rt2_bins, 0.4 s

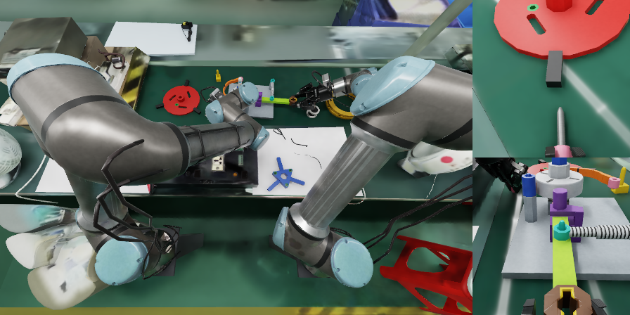R 660 -277 53, 6 84 -54, 100 -7 1, 45. L 585 117 16, 23 51 -83, 82 -56 -12, 15. Camera 76 1 753, 38 0 -93, 1 -100 0

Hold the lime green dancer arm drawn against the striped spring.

0 123 129 128 128 128 121 123 128 128 128 128 128 128 254
